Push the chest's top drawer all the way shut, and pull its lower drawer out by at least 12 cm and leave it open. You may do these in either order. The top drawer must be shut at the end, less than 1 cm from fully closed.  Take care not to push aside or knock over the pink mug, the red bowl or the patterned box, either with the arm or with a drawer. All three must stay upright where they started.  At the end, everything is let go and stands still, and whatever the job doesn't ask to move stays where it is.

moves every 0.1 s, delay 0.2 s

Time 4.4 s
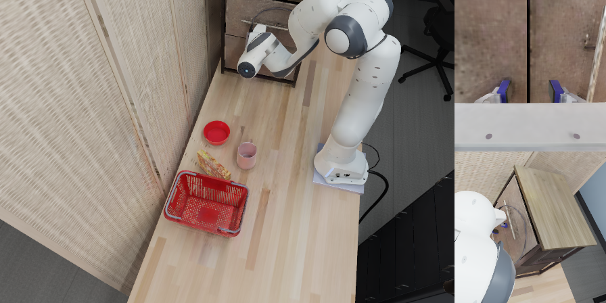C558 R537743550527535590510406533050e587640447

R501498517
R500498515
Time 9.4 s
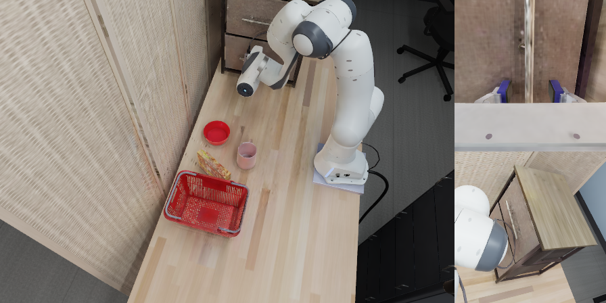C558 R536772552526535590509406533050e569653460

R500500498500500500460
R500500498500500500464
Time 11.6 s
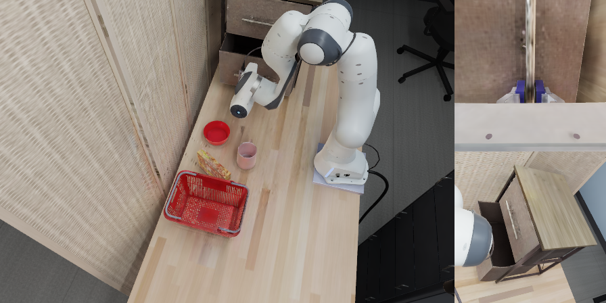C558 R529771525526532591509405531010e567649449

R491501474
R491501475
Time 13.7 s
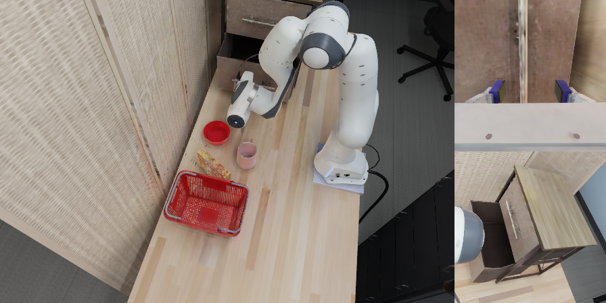C558 R523772513523534591509406533073e566649445

R503456480500504499500
R504445481500503498500
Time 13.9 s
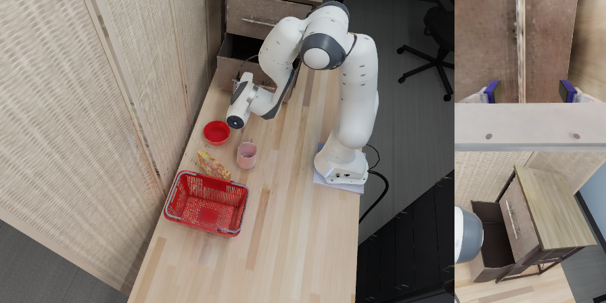C558 R523772512523535591510406533079e567649444

R507440481500503498500
R510442483499502498500
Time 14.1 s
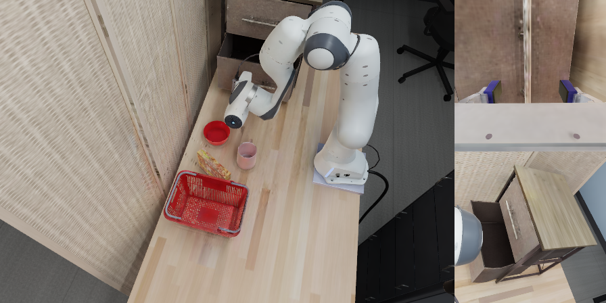C558 R521768510523534591510406533079e569647443

R512446484499502498500
R514460487499503497500
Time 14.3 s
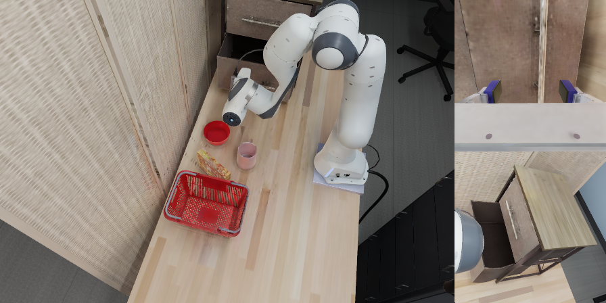C558 R519761509523534591511406532079e573644440

R515474489499503497500
R514485491499503497500
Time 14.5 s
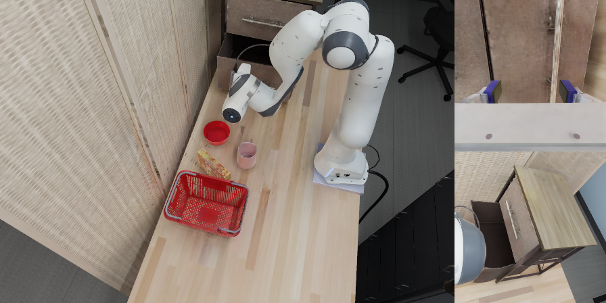C558 R519754508523534591511406532079e578641438

R513492492499503497500
R512493492499503497500
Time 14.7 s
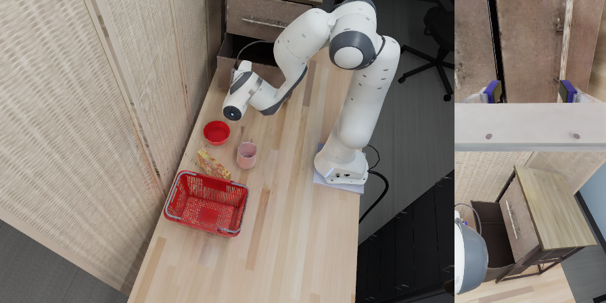C558 R520751507522534591511406532079e581640437

R511492493499503497500
R510492493499503497500
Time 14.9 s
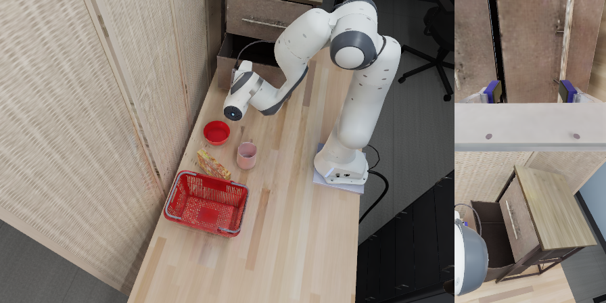C558 R520751507522534591511406532079e582640436

R510491493499503497500
R510491493499503497500
R510491493499503497500
R510491493499503497500
R510491493499503497500
R508492494499502498500
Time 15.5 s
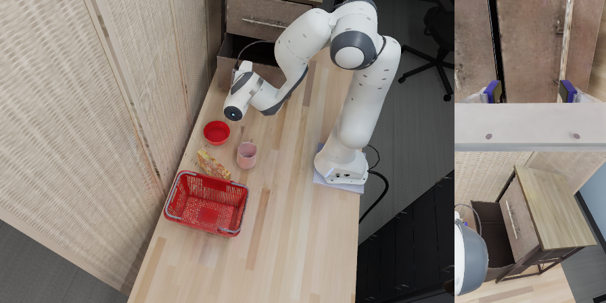C558 R520751507523534591510406532079e582640436

R506493495
R504495497
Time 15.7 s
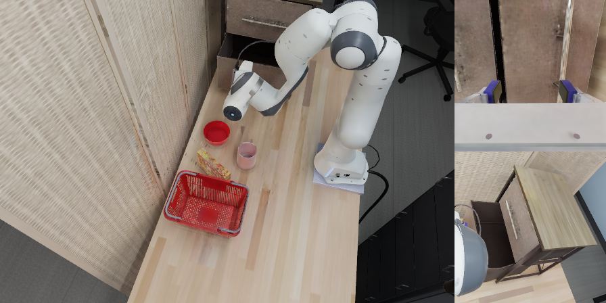C558 R521751506525534591509406532079e582640436

R504497499
R503499499
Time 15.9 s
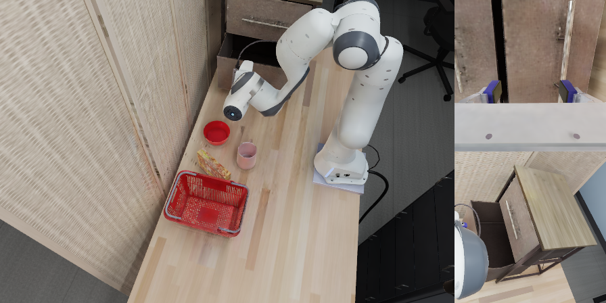C558 R522750505525534591509406533079e583639435

hold
hold
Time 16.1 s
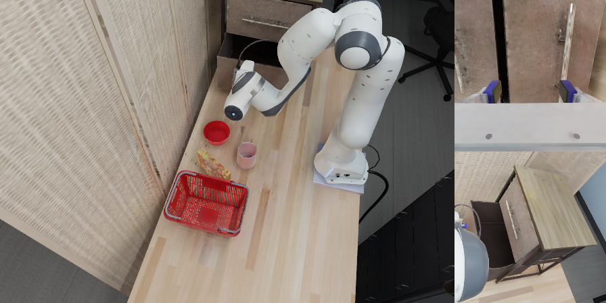C558 R523749505525534591509406533079e584639435

done
